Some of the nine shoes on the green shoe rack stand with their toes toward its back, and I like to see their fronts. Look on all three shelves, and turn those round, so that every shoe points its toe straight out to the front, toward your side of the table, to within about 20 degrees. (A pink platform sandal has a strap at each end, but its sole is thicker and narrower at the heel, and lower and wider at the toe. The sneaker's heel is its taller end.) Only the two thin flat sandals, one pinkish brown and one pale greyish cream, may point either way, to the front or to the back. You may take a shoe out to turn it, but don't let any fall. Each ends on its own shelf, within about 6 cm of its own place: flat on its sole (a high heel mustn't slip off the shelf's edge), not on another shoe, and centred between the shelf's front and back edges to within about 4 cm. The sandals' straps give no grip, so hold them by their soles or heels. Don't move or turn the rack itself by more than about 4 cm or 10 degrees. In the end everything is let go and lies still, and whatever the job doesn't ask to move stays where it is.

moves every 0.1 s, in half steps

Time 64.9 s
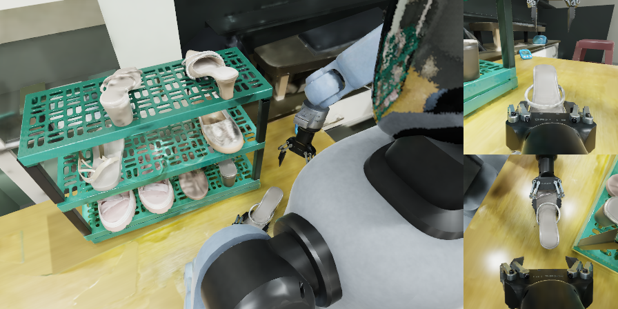C549 R547683389483596478423501564083e619542396 L525713369561531573577500436069e493654232

L498502499500500500460
L498502499500500500460
L498502499500500500460
L500482500
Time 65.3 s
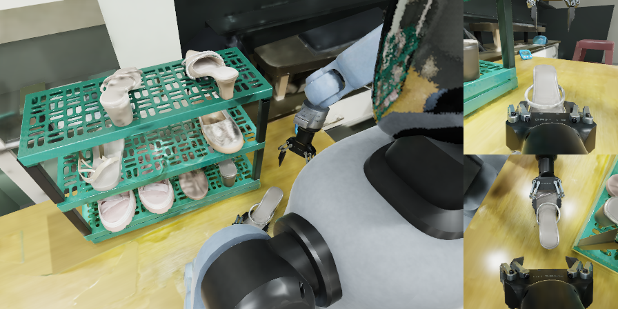C549 R547683389483596478423501564083e619542396 L525713369561531573577500436069e493654231

L500462500
L500464500
L501478503
L502492501
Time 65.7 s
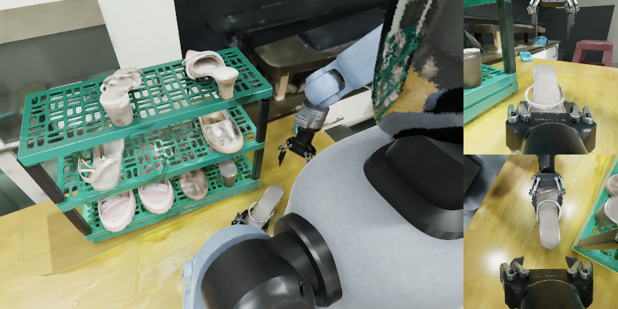C549 R547683389483596478423501564083e619542396 L525709369560531573577500436069e492653230

L502494501
L502494501
L502494501
L502494501
L502496501
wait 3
L482472486504496497490
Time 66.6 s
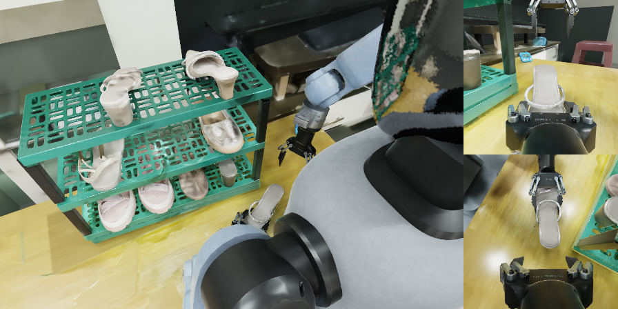C549 R547683389483596478423501564083e619542396 L525707369560530574577500437069e492652228

L464444470507492495490
L445428455509490496490
L439422449512488495490
L432416453512486495490
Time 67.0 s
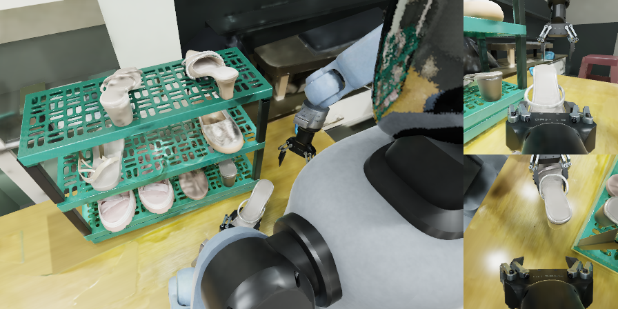C549 R547683389483596478423501564084e619542396 L514692361555521581582501443069e492644218

L433418455507488495490
L433412464507488495490
L433410469506488494490
L433408480504488493490
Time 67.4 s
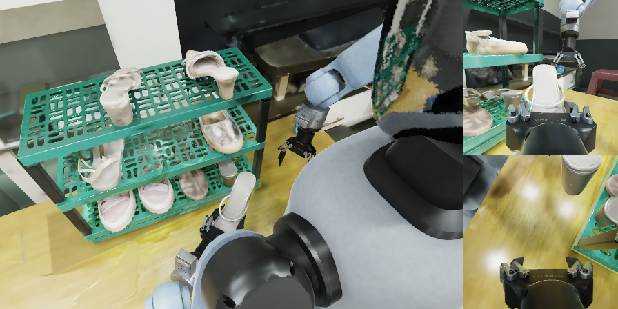C549 R547683389483596478423501564084e619542396 L500674354549514586587498451069e491635208

L431408488503488495490
L431406502501486494490
L433408512498486495490
L431412527497486496490
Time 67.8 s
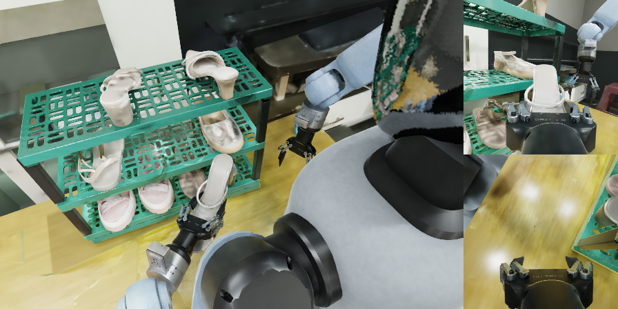C549 R547683389483596478423501564084e619542396 L486655355540512591591492460069e490630205

L428416537497484496490
L435434545496484498490e483526523
L446450546496486500490
L451458546496486500490
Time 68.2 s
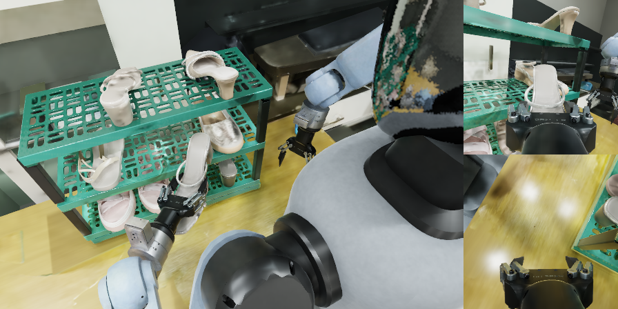C549 R547683389483596478423501564084e619542396 L474644363530515594595488471069e486634209

L467472532497490501490
L468478535497490501490
L457482547493484501490
L454476557495482502490
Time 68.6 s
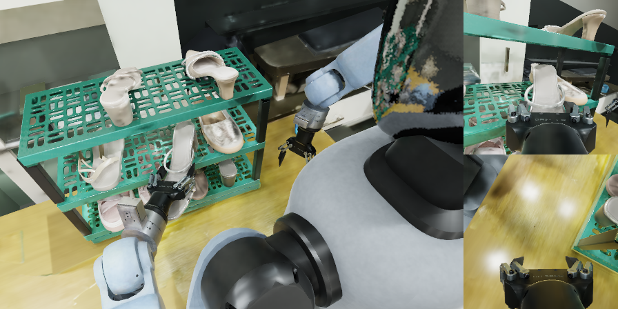C549 R547683389483596478423501564084e619542396 L465641371520519596598487482069e482639215

L475480539497490501490
L474488540497488501490
L461494552494480503490
L458490562494478503490e457526556
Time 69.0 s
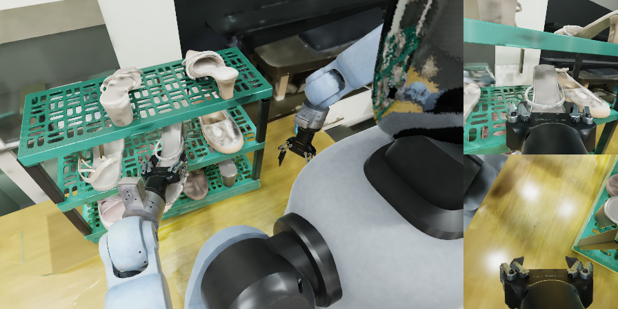C549 R547683389483596478423501564084e619542396 L457639381508523597599487495069e478645224

L478488541499488502490e454502527
L481498540497486505490
L467512553493476505490
L473502556495478504490e472526565
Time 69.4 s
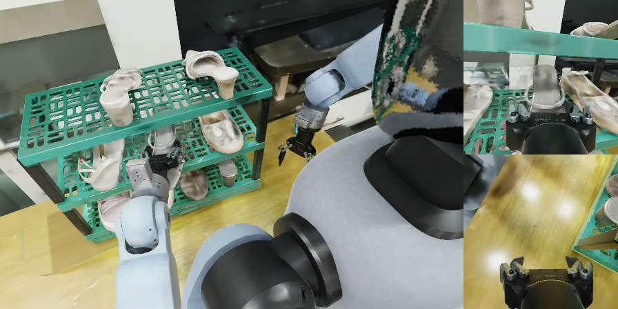C549 R547683389483596478423501564084e619542396 L451639390493527596599490510069e474650234

L477504560496476507490e468522569
L475514564493472510490
L490512553494482506490
L491510554495482509490e484518573
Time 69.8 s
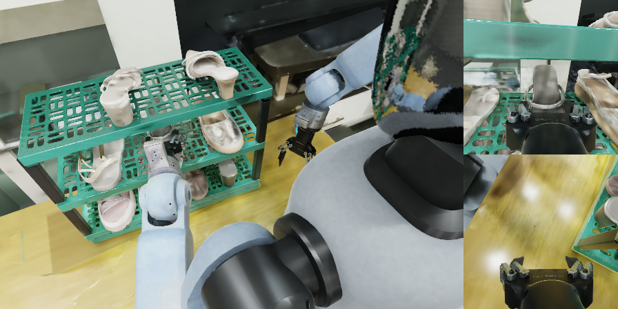C549 R547683389483596478423501564084e619542396 L447642400475530592596496527069e471655248

L481520558492474511490e486518586
L498526542494486506490
L503528520
L495526502e470484488
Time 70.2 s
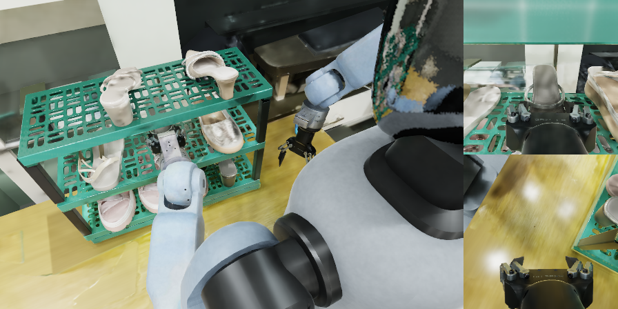C549 R547683389483596478423501564084e619542396 L446646407467531589593499536069e470657256

L496524498e459478487
L496510500498498504522
L496502503501498503522
L496500503501500503519
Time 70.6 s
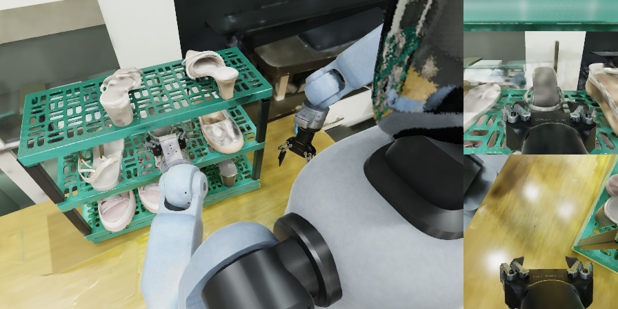C549 R547683389483596478423501564084e619542396 L446648407466530589593499536086e466654255

L497506501497500501506
L496506498
L496504500
L497502501
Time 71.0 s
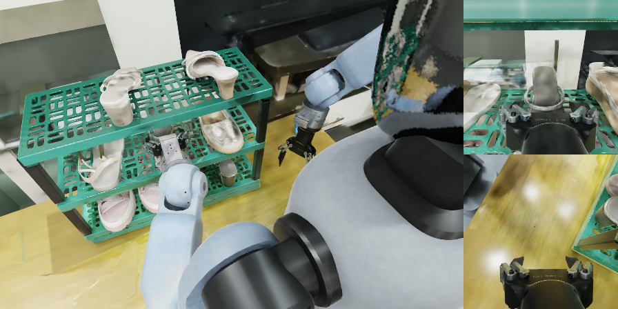C549 R547683389483596478423501564084e619542396 L446648407466531589593500536089e465654253

L495492479504502502500
L495482459509506500500
L492478439509510500500e459446410
L491476432509510500500e457432402
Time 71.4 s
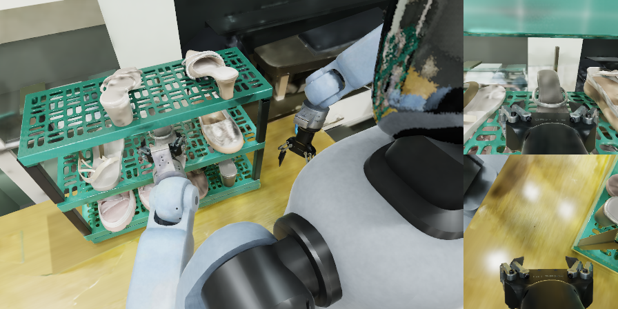C549 R547683389483596478423501564084e619542396 L445645400470526592595497532089e462649244

L489474435508510502500
L492476434506510501500
L487472432506510501500
L487472430506510501500
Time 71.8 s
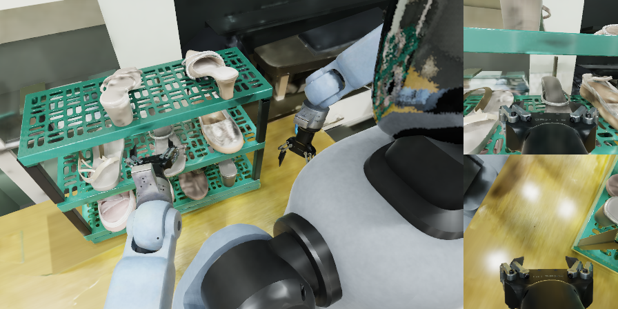C549 R547683389483596478423501564084e619542396 L442638386477519596597496524089e458634224

L491486457
L488478446502508501500
L487454423504514500500
L474438409503514504500
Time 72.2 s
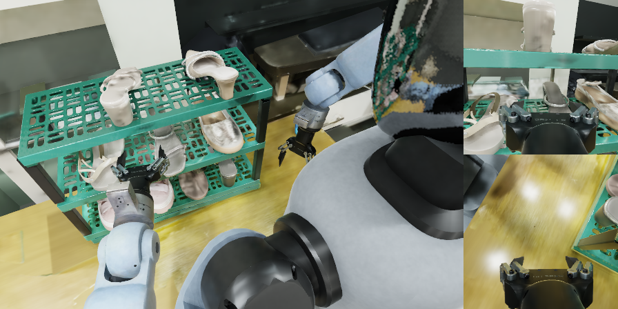C549 R547683389483596478423501564084e619542396 L441632375484516597598495517089e460623212

L474434413500516504500e560444430
L473422422495516504500
L472416429494514503500
L481402442492514507500
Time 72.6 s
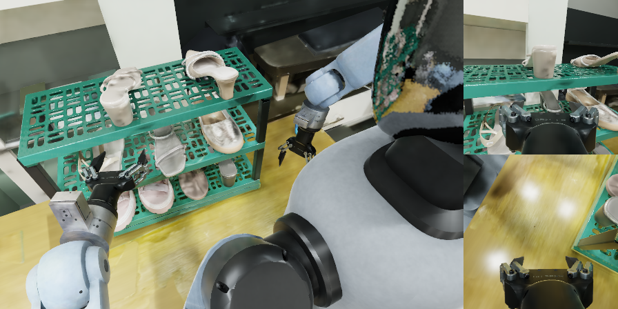C549 R547683389483596478423501564084e619542396 L437615358498519598600496502089e469613201

L482400449489514508500
L488394464489514508500
L487396473487512507500
L491434486493508505500e463456501
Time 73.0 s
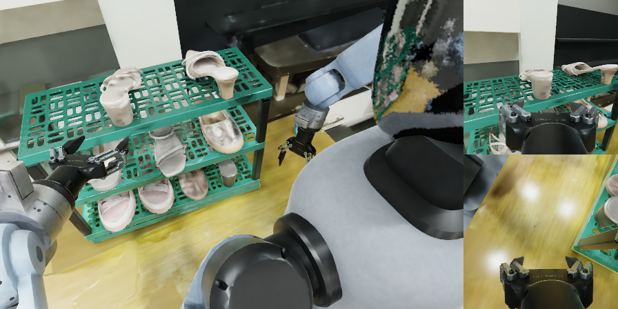C549 R547683389483596478423501564084e619542396 L435596352507527596600499493089e465608201

L491472495e488466493
L496506498
hold
hold
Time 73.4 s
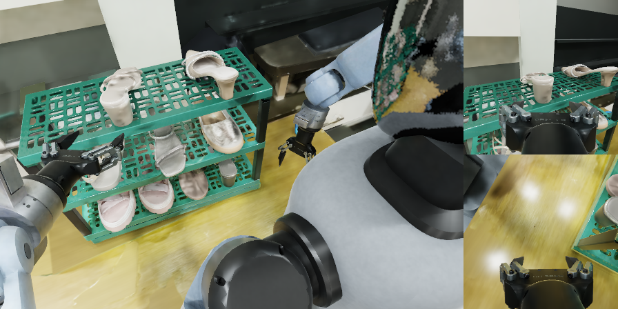C549 R547683389483596478423501564084e619542396 L435595351507528596600500492089e463605200

hold
L497504530500494500500
L493508560502488501500
L507508563503492499500e452462518
L508508561501490498500e446452521
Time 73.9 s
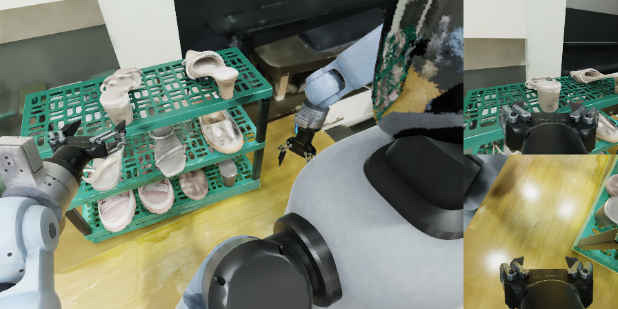C549 R547683389483596478423501564084e619542396 L432595362499526597600500501089e455600204

L504514565497486501500
L511512565497490501500
L512508558498490499500
L507504551498488499500
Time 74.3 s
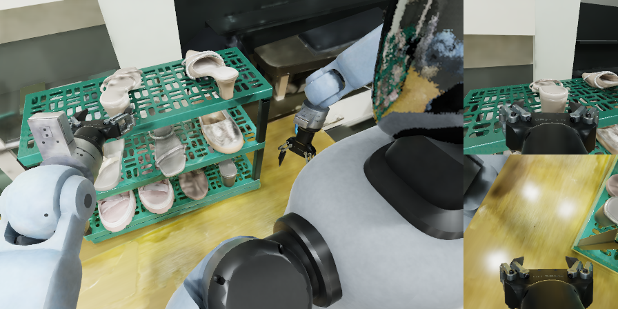C549 R547683389483596478423501564084e619542396 L431597373490527596599500511089e444594211

L512504538497492501500
L512502529499494502500
L509502525500492500500
L509502516
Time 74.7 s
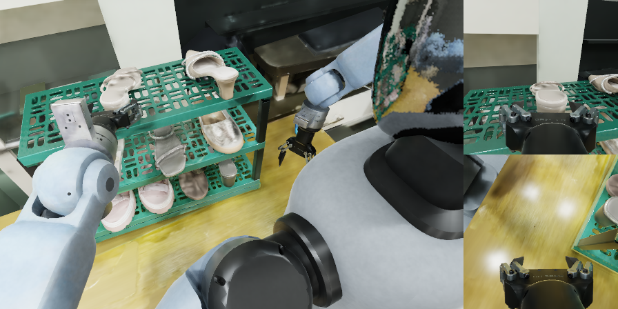C549 R547683389483596478423501564084e619542396 L432597380482528595598500518089e436589219

L508500506500500500460
L502500501500500500460
L504500500500502500460
L504500500500502500460
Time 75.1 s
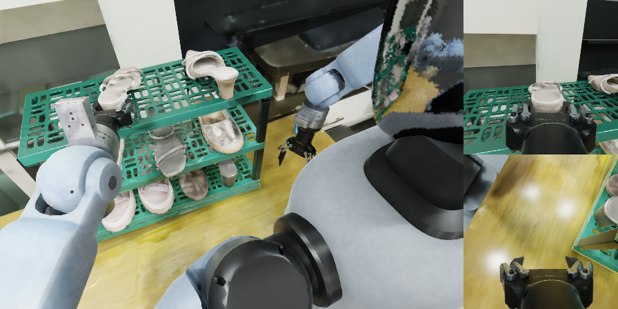C549 R547683389483596478423501564084e619542396 L432597380482527595598500518055e435588220

L503500499500500500460e500492500
L503500499500500500460
L502500501499500502460
L502480501
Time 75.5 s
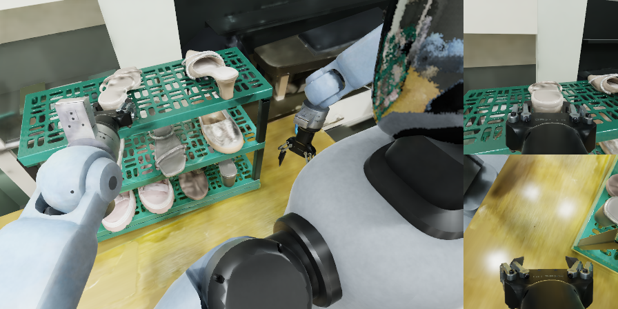C549 R547683389483596478423501564084e619542396 L433597380482528594598500518055e435587220

L502460501
L499462502
L496476503
L496494500
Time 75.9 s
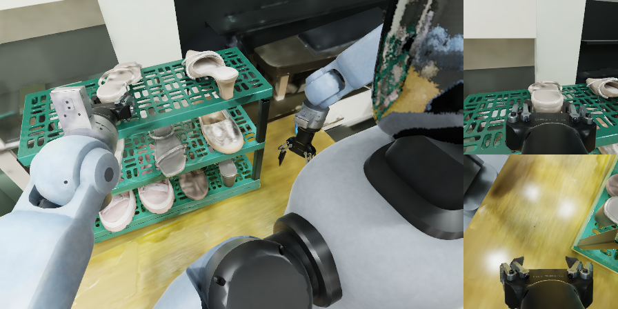C549 R547683389483596478423501564084e619542396 L433593380483528594598501518055e434587221

L496494500
L496494500
L496494500
hold
hold
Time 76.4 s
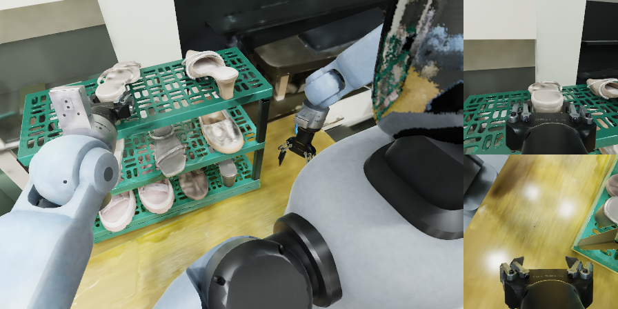C549 R547683389483596478423501564084e619542396 L433592380482528594598501518055e435588220

hold
hold
R500500500503484504508 L518492478503514499490
R500500500505470507508 L540482455505526498490
R503502499504480505506 L520484463504516497490
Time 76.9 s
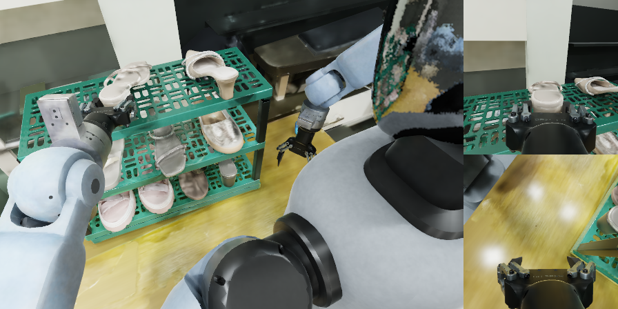C549 R547683390482596478416497554090e619542396 L437591375493526596600499507055e441592214

R503502499507460508500 L524486463504516500490
R499500497510432515500 L540488451504524500490
R498498499512434516500 L535490446505522498490e557510453
R499500502512438516500e509506500 L534492448504520500490e556496455
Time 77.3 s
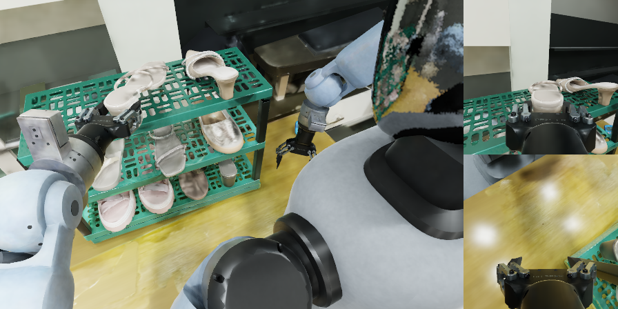C549 R547683390483596479402485512091e618541396 L446588366509523597600499491055e450596206

R500500496510434515500e511510501 L536500445503520499490
R497500494510432515500 L540498442503522499490
R496498498506460510500 L522498464503512499490
R497500496506462510500 L520500463503510499490e538488475
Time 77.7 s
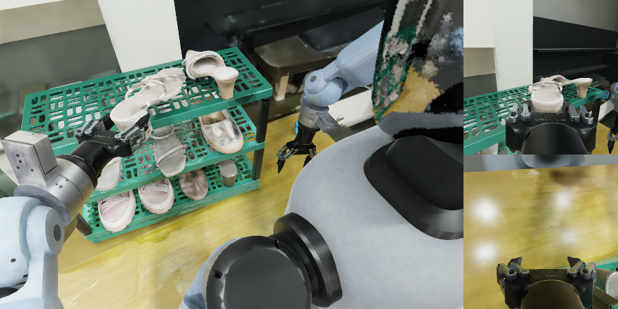C549 R547683390483596478407477471091e619543397 L453587356522520595598499478055e460597200

R498500499511442513500 L538504450503518499490e551486468
R497500494510434515500 L541508440503518499490
R498500492504460509500 L522504464503510499490
R499500493504460509500 L525512466500510500490
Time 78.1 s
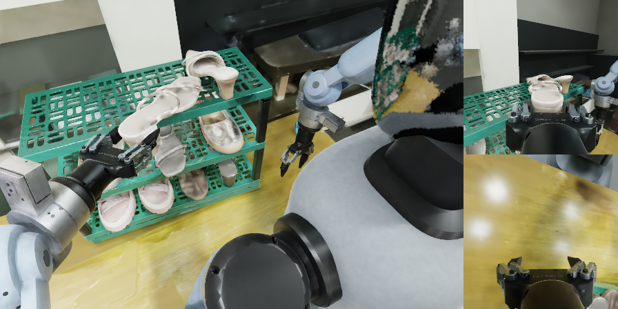C549 R547683390483596479428473436091e621544397 L459588347532519593595500467055e469596195

R499500497510440515500 L541518454500516500490
R498500495511434517500e494494499 L543522444503518499490
R498500492504460509500e473476499 L530516466501512498490
R501498494505458507500 L523528474499508497490
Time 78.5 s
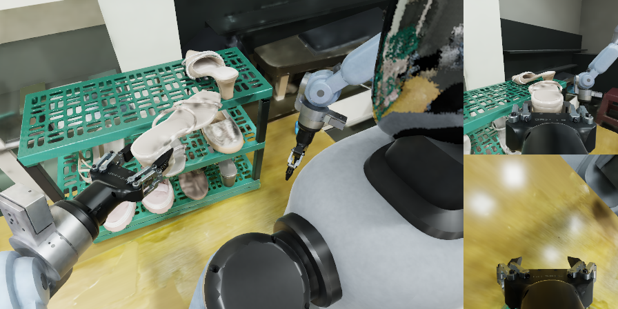C549 R547683390483596478456473415091e620544397 L466591339541518590591501459055e476597192

R500500500511440513500 L533544468498512499490
R498498499512434516500e471474496 L539554464496514498490
R498498495506460510500e460466494 L527534478498508499490
R505500496508460506500 L523538487499506497490
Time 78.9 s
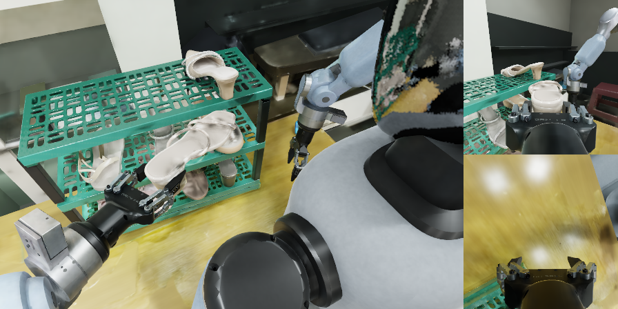C549 R546683391482596479499479402091e616540396 L472600333547519586587502452055e482596190

R505502496510440512500 L530556486498508499490
R500500491510432515500 L534568484495508497490
R502500496507460508500 L524542490496504498490
R503498495507460508500 L522542496497504496490
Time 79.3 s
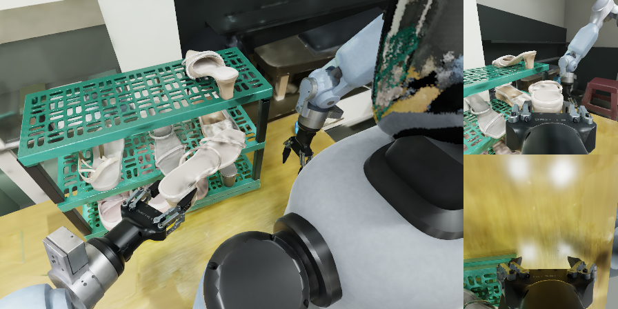C549 R546683391482596479534486407091e613538396 L476610331550521584586501448055e485595190

R502500496510440512500 L528556499498506499490
R501500494511432513500 L530568500496506498490
R502500496507460508500 L521544500
R503498495503480504500 L521544502
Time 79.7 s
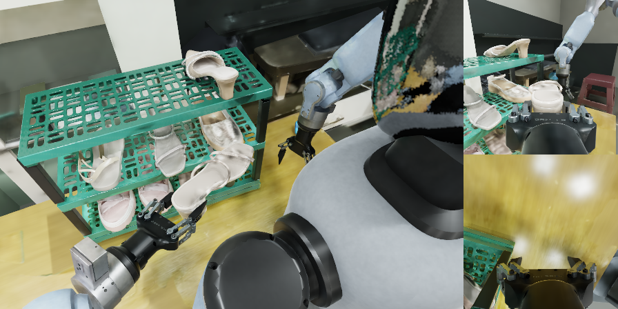C549 R546683390482596480569498427091e610535395 L480622331553522582584501446055e484594190

R503500495503478504500 L526558507498504499490
R502500496503476504500 L532568508496506498490
R502500496501486503500 L520540506e492518507
L520540509e494522506
